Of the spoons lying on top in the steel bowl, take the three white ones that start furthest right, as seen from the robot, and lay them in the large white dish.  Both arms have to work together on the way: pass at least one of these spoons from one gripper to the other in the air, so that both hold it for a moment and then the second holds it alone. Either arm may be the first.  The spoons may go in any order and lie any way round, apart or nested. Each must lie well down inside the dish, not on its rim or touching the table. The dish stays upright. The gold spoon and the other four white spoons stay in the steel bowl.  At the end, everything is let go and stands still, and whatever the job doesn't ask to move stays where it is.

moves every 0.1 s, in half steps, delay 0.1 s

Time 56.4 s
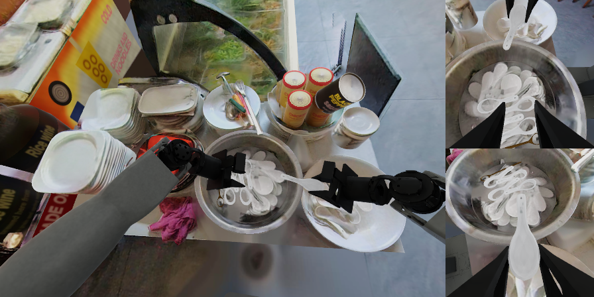C563 R548643283439571534547498588038e634566178 L498637287570571491486501401039e402570204 E500549

R549520474496540498500 L474494503
R545516473496538498500 L474494501
R546510478496538498500 L476494501
R544512481496538498500 L476494501
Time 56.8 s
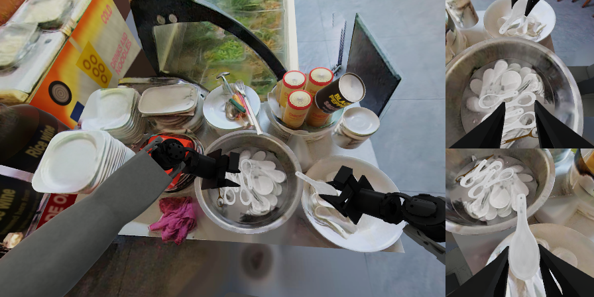C563 R557646280452573548570499572038e639570168 L493636288570571491486501401039e400570203 E500549

R542512481498538500500 L476494503e491502489
R536520478496538500500 L478494503e493502489
R534522478496538500500 L480500498
R530522480496538498500 L479504496
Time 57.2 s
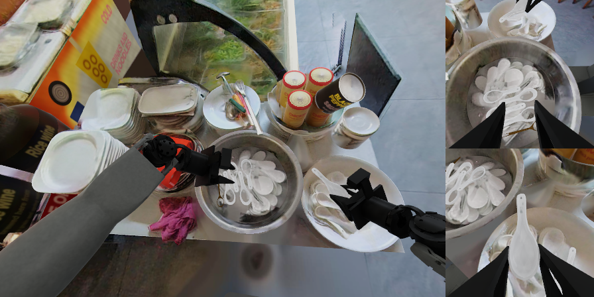C563 R564649278467573560587499549038e640574161 L490633289571570492487502401039e399569202 E500549

R526522483496536500500e485538461 L479502496
R522544483496532500500e476544465 L482500498
R520570480496530500500 L484500498
R507576475494524503500 L486500498
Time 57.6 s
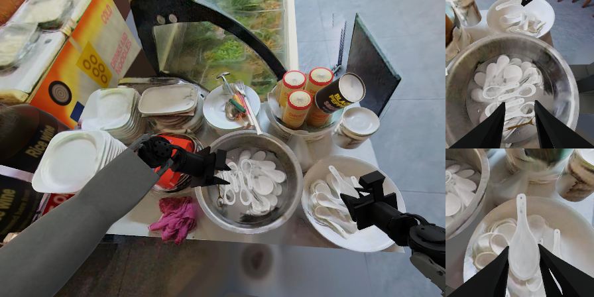C563 R572654277484573566596498526038e637581155 L487634289570571492487502401039e397569201 E500549

R504570483496524502500 L486500498
R502556498498522500500 L486500498
R496546502500520500500 L488500497
R492532501500514502500 L490500497
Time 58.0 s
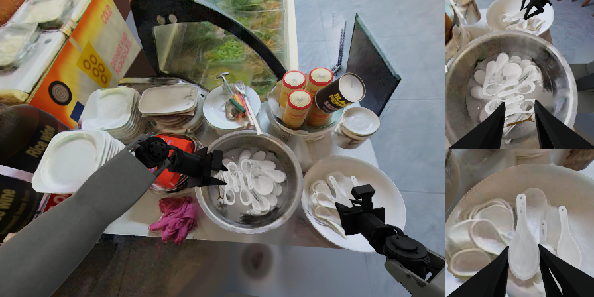C563 R573668275494575566599498511038e631588153 L485634289570571492486502401039e397569201 E500549

R496526500500506502500 L492500499
R498526498 L492500499
R504522500 L492500497
R502516500e487510495 L494500497
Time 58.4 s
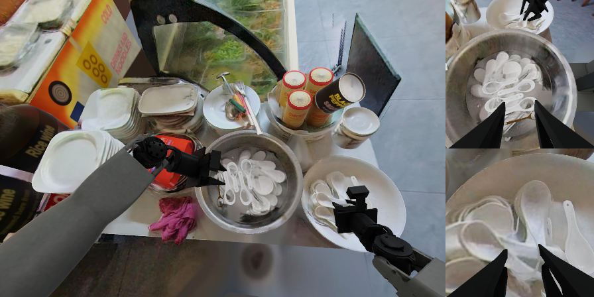C563 R573672276495575566600499508038e627591153 L484634289570571491486501401039e396568200 E500549

R498516498e487510495 L494500497
R495518495 L494500499
R498514498 L494498499
R500512500 L494498499
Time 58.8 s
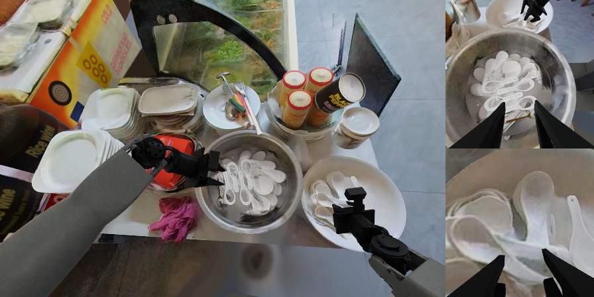C563 R572675275495575566600499508038e626592153 L483634288570571491486501401039e396568200 E500549

R500508500 L496498498
hold
hold
hold
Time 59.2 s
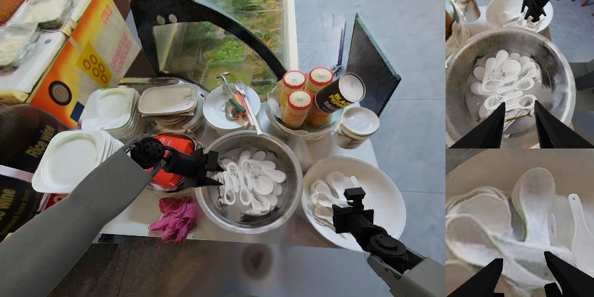C563 R573676276495575566600499508038e625592153 L483635288570571491487501401039e395568200 E500549

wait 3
R498498498500500500514
R500498498500500500513
R500498500500500500509
hold
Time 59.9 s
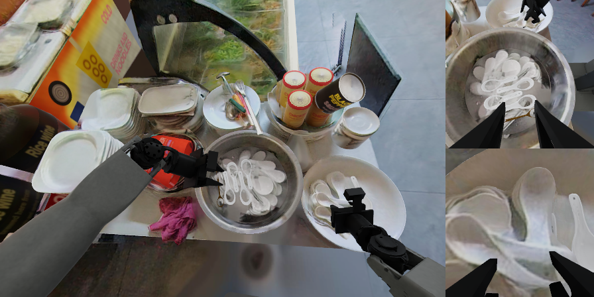C563 R572676275495575566600499508049e625592153 L483635288570571491487501401039e395568200 E500549

hold
hold
R500480500
R500464500
R502444498
